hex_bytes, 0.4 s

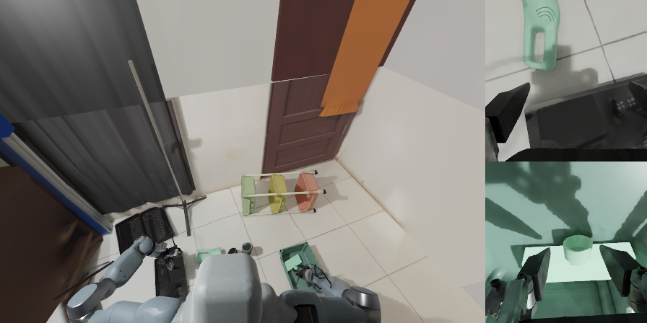R 397 1527 428, -23 85 47, -89 1 -46, 53. L -383 1348 425, 51 86 3, 6 0 -100, 97. Camera 1550, 1 72 70, 100 -1 0

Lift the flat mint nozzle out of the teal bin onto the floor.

7F57FB8027FE7FF8018598008008008008008000A2
